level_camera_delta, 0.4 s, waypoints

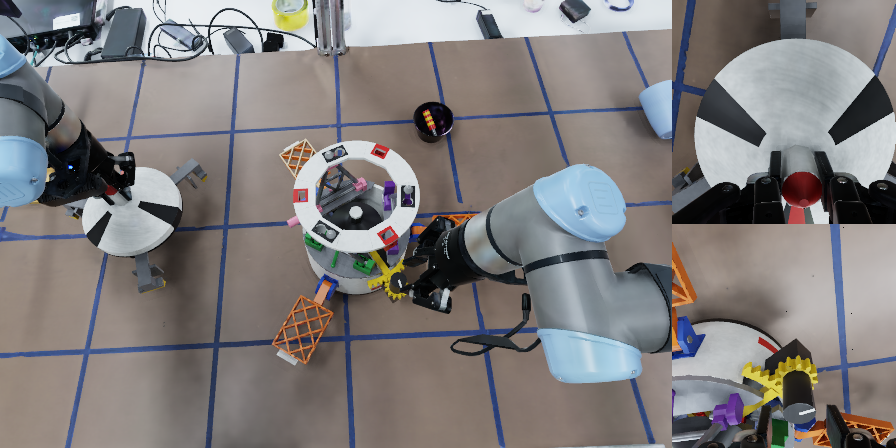R 87 646 208, -43 90 7, -15 0 -99, 42. L -412 654 366, 0 100 -1, -95 -1 -31, 27. Camera 803, -4 91 42, 100 4 0

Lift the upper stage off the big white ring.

R500501498500499500501 L500518499500500500473
